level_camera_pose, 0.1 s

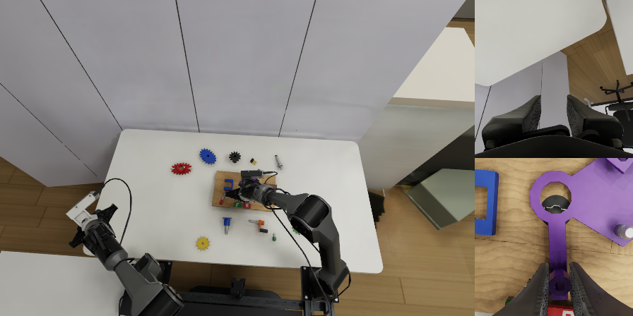R 46 1048 409, -2 96 29, 100 1 3, 16. L -474 884 256, -53 73 43, -64 -1 -77, 32. Camera 1091, 1 87 49, 100 -1 0
R511762352498596529600501503016 L381721314447573543436499423032

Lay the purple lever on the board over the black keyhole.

R511762350499596527600501503000
